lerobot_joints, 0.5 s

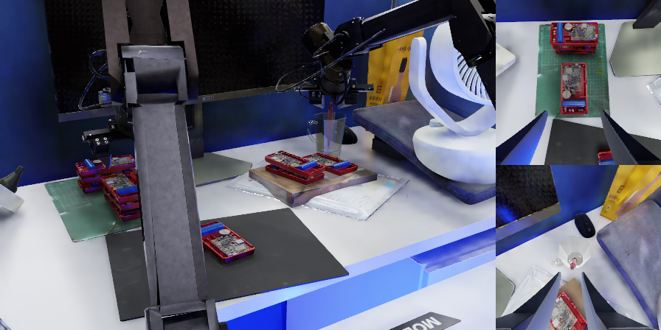R joints 8 123 105 -32 31 33, 562 -317 147, 60 -44 -67, -59 -80 0, 32. L joints -16 123 109 -44 -7 -12, 527 175 117, 52 -1 -86, -3 -100 0, 80. Camera -327 438 427, 81 -48 -35, -51 -86 -1
{"right_j1.pos": 8.1, "right_j2.pos": 123.2, "right_j3.pos": 104.8, "right_j4.pos": -31.6, "right_j5.pos": 30.5, "right_j6.pos": 32.9, "right_grip.pos": 37, "left_j1.pos": -15.9, "left_j2.pos": 123.3, "left_j3.pos": 108.5, "left_j4.pos": -43.8, "left_j5.pos": -7.4, "left_j6.pos": -12.1, "left_grip.pos": 91}

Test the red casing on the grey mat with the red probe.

{"right_j1.pos": 6.0, "right_j2.pos": 128.4, "right_j3.pos": 108.2, "right_j4.pos": -29.9, "right_j5.pos": 29.2, "right_j6.pos": 31.5, "right_grip.pos": 37, "left_j1.pos": -15.9, "left_j2.pos": 123.3, "left_j3.pos": 108.5, "left_j4.pos": -43.8, "left_j5.pos": -7.4, "left_j6.pos": -12.1, "left_grip.pos": 91}
